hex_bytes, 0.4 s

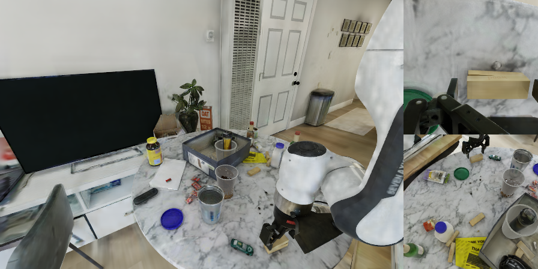R 230 533 307, 1 100 0, -94 1 -35, 88. Camera 567, -1 44 90, 100 3 0

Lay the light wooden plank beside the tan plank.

7FF7FE7FD800800800002
